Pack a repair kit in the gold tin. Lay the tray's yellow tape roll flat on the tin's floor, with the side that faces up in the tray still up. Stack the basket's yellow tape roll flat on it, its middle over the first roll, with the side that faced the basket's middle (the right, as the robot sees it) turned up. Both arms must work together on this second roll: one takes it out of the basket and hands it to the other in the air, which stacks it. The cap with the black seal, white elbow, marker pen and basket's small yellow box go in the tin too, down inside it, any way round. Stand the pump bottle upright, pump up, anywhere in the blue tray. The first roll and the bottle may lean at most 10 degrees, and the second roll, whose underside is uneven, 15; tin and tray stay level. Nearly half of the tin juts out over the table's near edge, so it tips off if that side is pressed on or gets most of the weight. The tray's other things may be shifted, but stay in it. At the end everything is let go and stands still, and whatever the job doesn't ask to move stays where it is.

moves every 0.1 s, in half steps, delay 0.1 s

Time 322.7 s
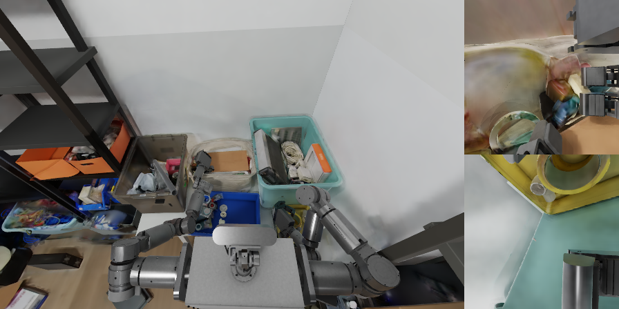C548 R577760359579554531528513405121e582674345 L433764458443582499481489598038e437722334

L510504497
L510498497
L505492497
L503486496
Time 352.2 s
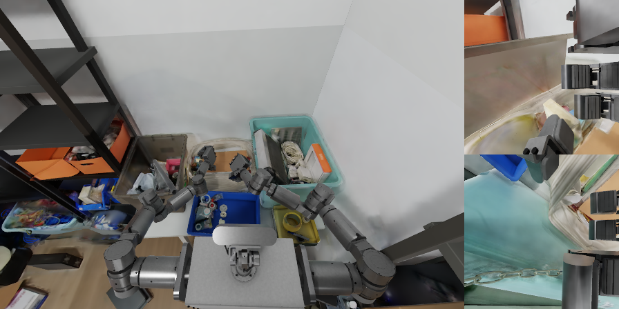C548 R513733421550586510500511401050e581693343 L438744458416552515508485598009e405708348

R461478511505508520500e462530479
R466480513505512522500e458534474
R476488514505514522500e455534469
R490498516501516520500e454532467
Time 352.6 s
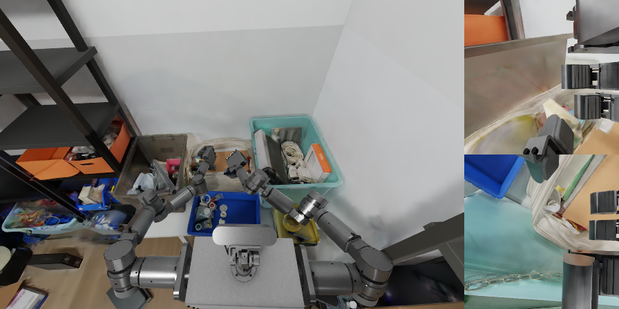C548 R506728423537592511491515402050e573699339 L438744458416552515508485598009e405708348

R501510515497518517500e453526465
R510522511496520513500e453522465
R517532507494520510500e459518467
R521538503492516506500e465514471
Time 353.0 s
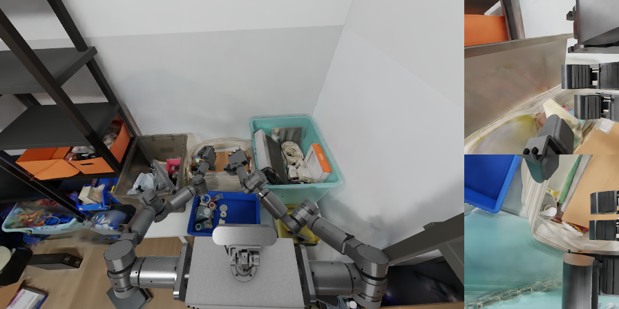C548 R506731427525597505474511404050e563706331 L438744458416552515508485598009e405708348

R521538501493512504500e472510476
R517532498494510501500e479504481
R510520497496506500500e486500489
R504508498e494500496
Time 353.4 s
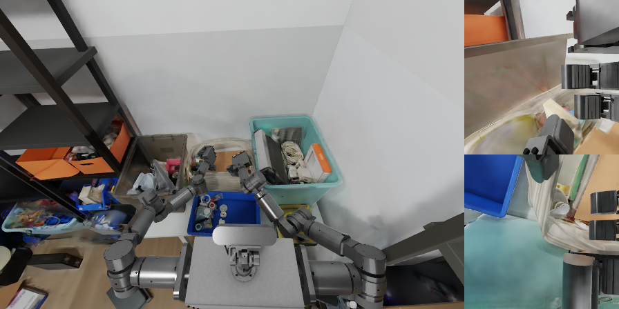C548 R510737427523597498466507406050e558708327 L438744458416552515508485598009e405708348

hold
hold
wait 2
L502496499e497500499
L504488494503502501500e491498500
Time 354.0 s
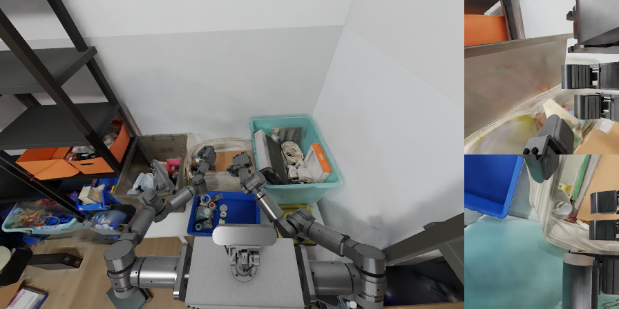C548 R510738427523597497465506406050e557708326 L439744458416552515508485598009e404708348

L509478487505502502500e483496502
L511470481510502502500e479494502
L516462474514504502500e474492502
L517458462515504503500e467490501
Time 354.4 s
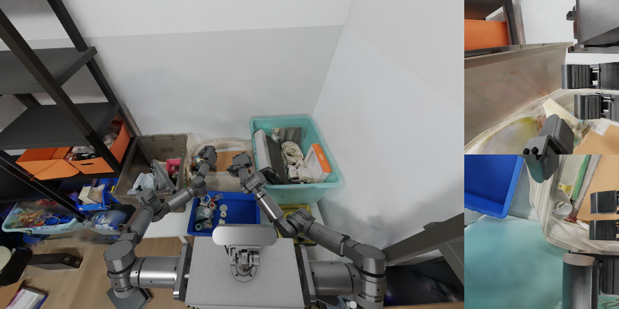C548 R510738427523597497465506406050e557708326 L441739454416551519510480597009e401708348

L521458449517506503500e463486503
L520462438518508500500e458484501
L518468426518510495500e454482498
L517476413518512491500e452480498
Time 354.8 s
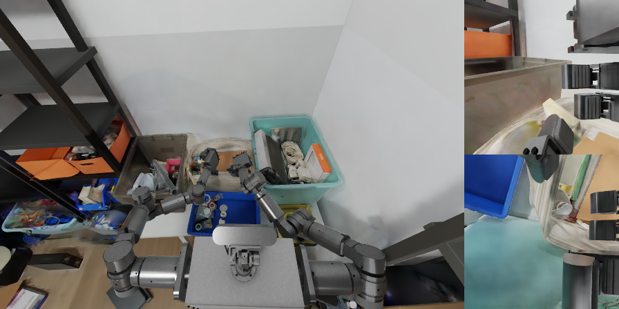C548 R510738427523597497465506406050e557708326 L446731443418549530515468593009e393705348

L514482403514512488500e452478498
L507490394511514486500e451476496
L500496386506516481500e447474493
L490498379502518477500e448472490
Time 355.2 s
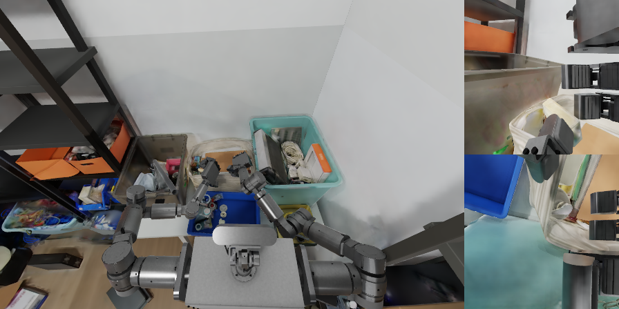C548 R510738427523597497465506406050e557708326 L449728421428554542520457588009e382700348

L483500378498518474500e450470490
L477500379493516472500e453472488
L473498384487512471500e458474488
L470492392486510471500e462474488
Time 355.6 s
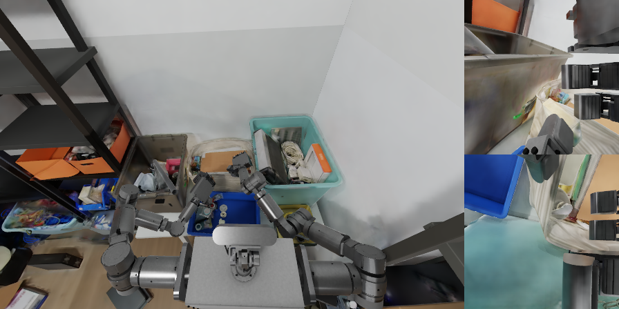C548 R510738427523597497465506406050e557708326 L447728398444567548522456587009e373695346

L468488402486508471500e467476488
L468488415484506472500e470478489
L473486429484504477500e474480489
L476486445486502482500e479486490
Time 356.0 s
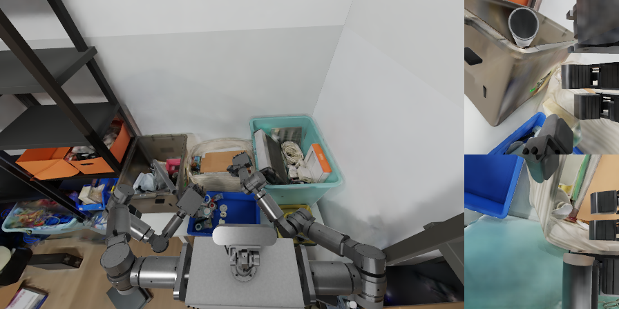C548 R510738427523597497465506406050e557708326 L440726375466584541518463591009e365689343

L482488460490500485500e486490494
L489494479494500492500e494494496
L496498493e497496499
hold
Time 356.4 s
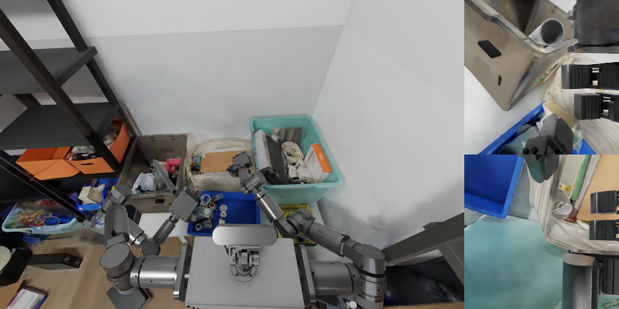C548 R510738427523597497465506406050e557708326 L437724368474590536515467593009e363687342

hold
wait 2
L504502500e503504501
L514506502501504502500e508510503
L531512504504508504500e512514505
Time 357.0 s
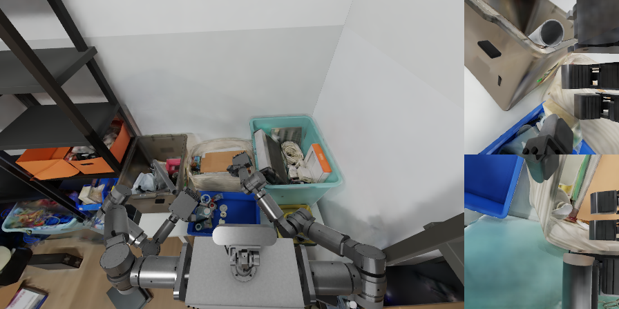C548 R510738427523597497465506406050e557708326 L437724368474590536516467593009e363688342

L546516506505512506500e521524510
L562522507505516506500e525530510
L575526507506518508500e531540509
L589530507507520510500e540548509
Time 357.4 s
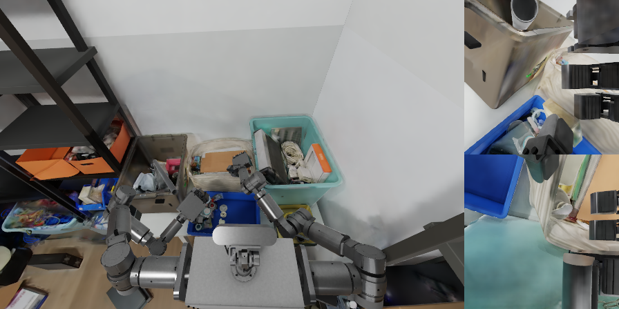C548 R510738427523597497465506406050e557708326 L448728369473587542526465590009e367693343

L599530506507520510500e547552508
L607532504510520511500e552558505
L614534503510522511500e554562500
L620532502507522510500e555562494
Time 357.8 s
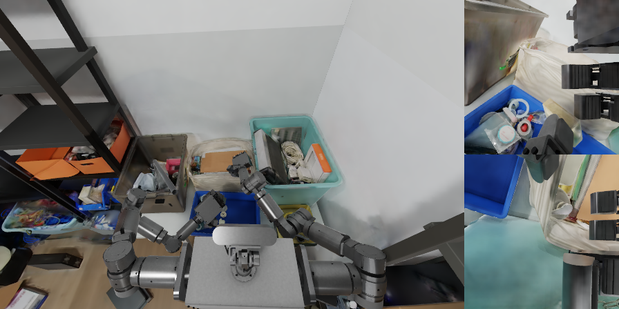C548 R510738427523597497465506406050e557708326 L469735371473581552542462582009e377704344

L623532503507522510500e562564489
L624532502507520510500e567566482
L623532500505518511500e571566475
L623532498502518508500e573564467
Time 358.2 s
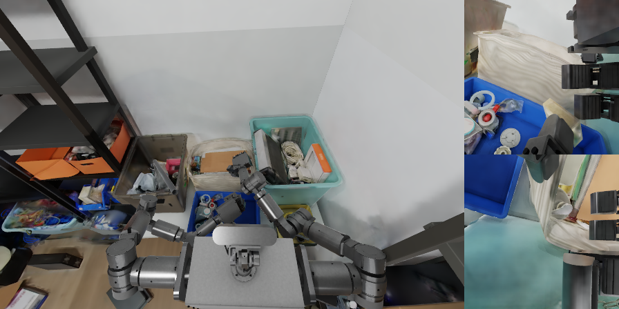C548 R510738427523597497465506406050e557708326 L495742373474575561557461572009e390717342

L620534498499518507500e572560461
L612536495497518508500e574554456
L607538490495518507500e574550451
L601540487491516505500e574542447
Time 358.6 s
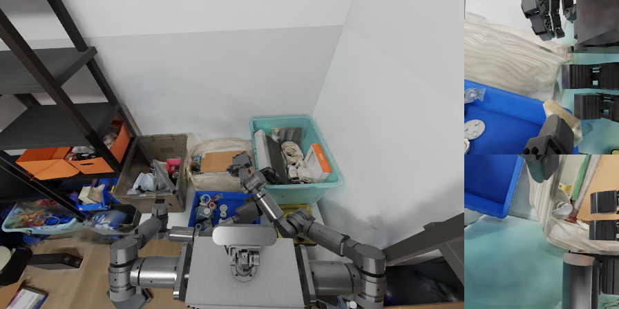C548 R510738427523597497465506406050e557708326 L519750373477573564569465564009e405730333

L597542482487516502500e573536445
L588544475487518500500e571530441
L582546467484518499500e567522442
L577544461483518497500e566514444
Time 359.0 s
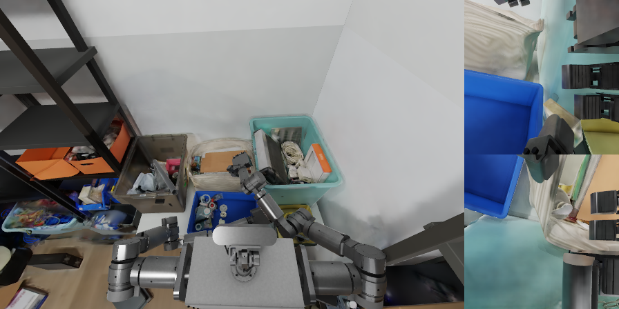C548 R510738427523597497465506406050e557708326 L538759369483578561577472557009e420737322

L572540452478518493500e562508446
L565536447478516491500e556504447
L558530446485514492500e552500451
L554524443481514489500e547496456
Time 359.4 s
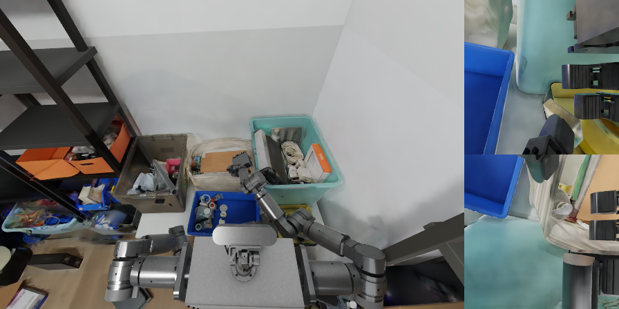C548 R510738427523597497465506406050e557708326 L553768359494585552583476550009e433739311

L548518444480512488500e541494461
L539510449485510488500e533494468
L532506452484508490500e528492475
L526502462489506492500e521492480
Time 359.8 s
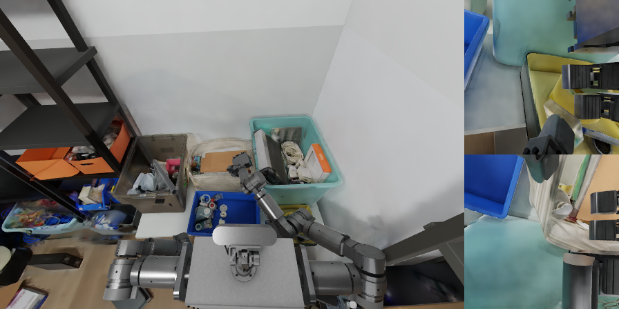C548 R510738427523597497465506406050e557708326 L561772349504591542585475546009e440738304

L520500472492506493500e517494485
L511500486494504496500e509496491
L504500496e503498496
hold
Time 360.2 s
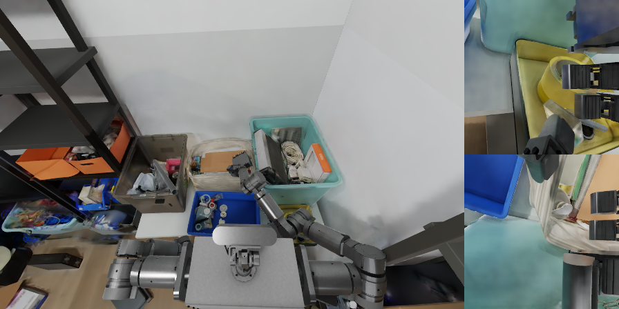C548 R510738427523597497465506406050e557708326 L565772344509593536586474544009e444737301

hold
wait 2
L501508497
L502514495499498498500
L502516495
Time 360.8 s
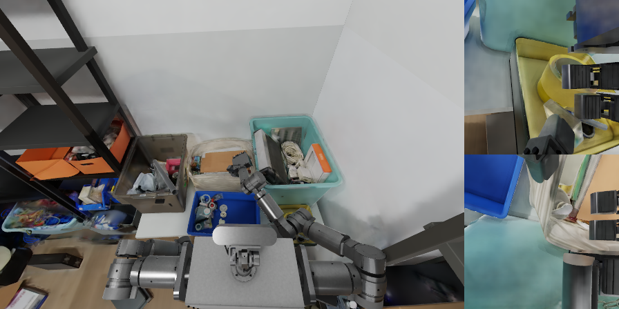C548 R510738427523597497465506406050e557708326 L565773343509593536586474545009e445736300

L504514494497500499500
L503512496
L503510496497500499500
L501506497
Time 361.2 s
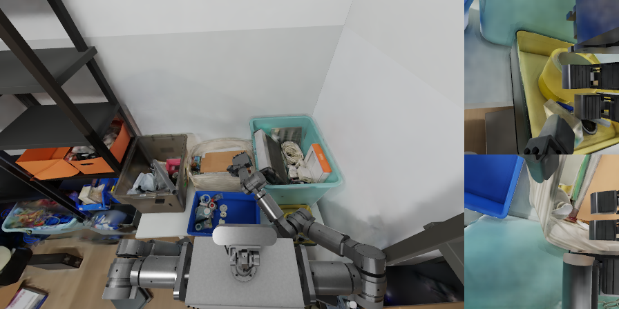C548 R510738427523597497465506406050e557708326 L566776342510593535586475545009e446736299

L502506499
L502508499
L502508499
L502508499
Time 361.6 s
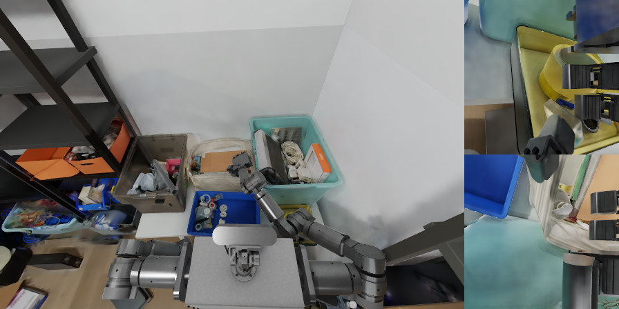C548 R510738427523597497465506406050e557708326 L566778342510594534585475545009e447735299

L501508497
L501506497
L500504500
L500504500
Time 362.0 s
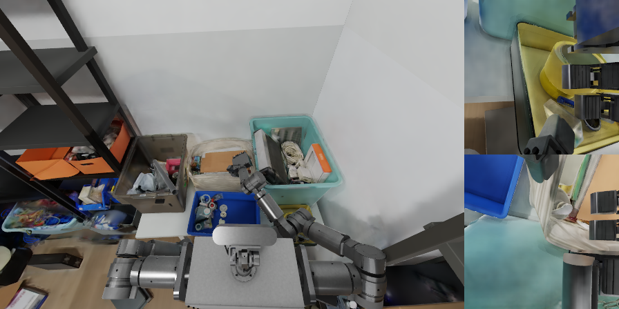C548 R510738427523597497465506406050e557708326 L566779341510594534585475545009e448734299

L500504500
L500504500497498499500
L500504500
L502504499
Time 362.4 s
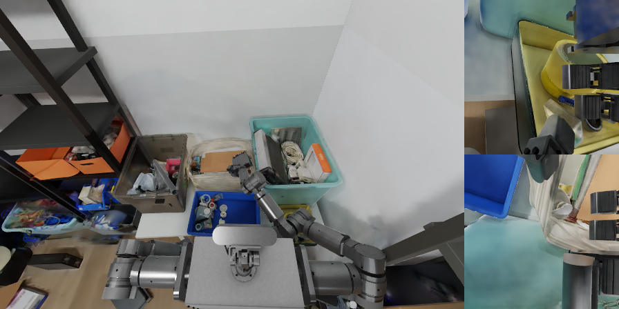C548 R510738427523597497465506406050e557708326 L566780341510594533585475546009e449734299

L502504499
L500504500
L500504500
L500504500
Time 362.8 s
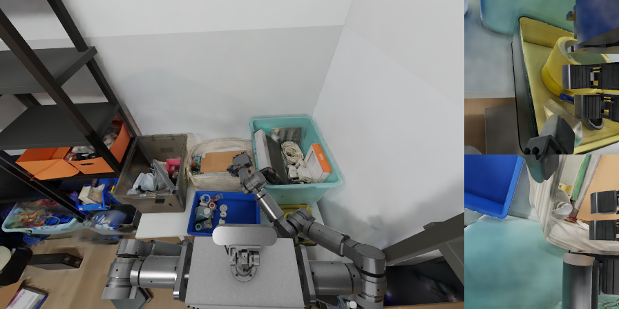C548 R510738427523597497465506406050e557708326 L566782341510594533585475546009e449734299

L500504500
hold
hold
hold
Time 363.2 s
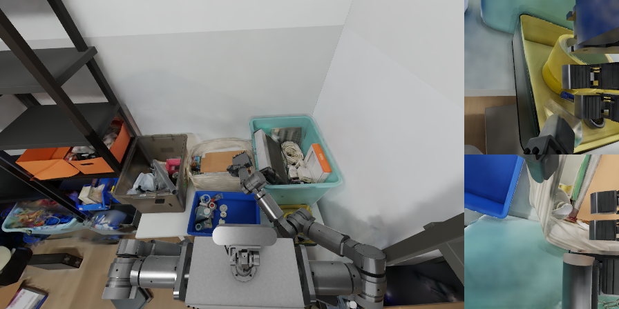C548 R510738427523597497465506406050e557708326 L566782341510594532585475546009e450733299

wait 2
L501502502501502502518
L501502502501502502518
L501498502500502500512
L500498500500502500507
hold
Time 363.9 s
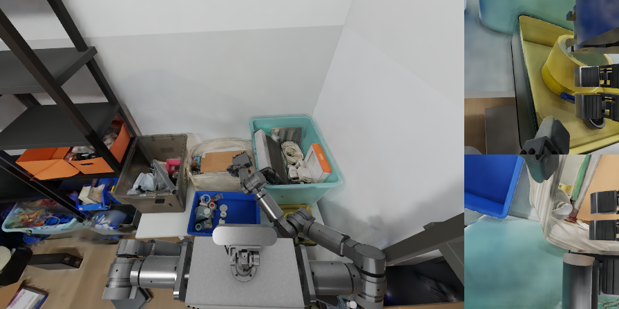C548 R510738427523597497465506406050e557708326 L567782341510594533585475546023e450733299

L500500500
L496476497
L493456495
L483440488503500501509
